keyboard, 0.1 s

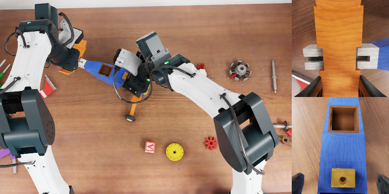R -63 794 373, -60 77 23, 35 0 94, 81. L -256 797 423, 6 98 17, 93 1 -36, 41. Camera 904, -1 93 36, 100 1 0

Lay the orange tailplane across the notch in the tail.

L> d1 f1 x41
